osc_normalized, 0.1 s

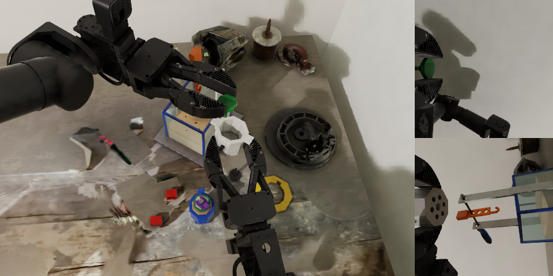R 458 66 243, 92 36 16, -38 92 11, 52. L 460 82 364, -34 -94 0, -94 34 0, 29. Camera 150 59 777, 50 8 -86, 15 -99 0

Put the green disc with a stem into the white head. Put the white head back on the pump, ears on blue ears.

[0.004, 0.011, 0.015, -0.055, -0.023, -0.030, 0.79, 0.001, 0.002, -0.016, 0.000, 0.000, 0.000, 1.00]
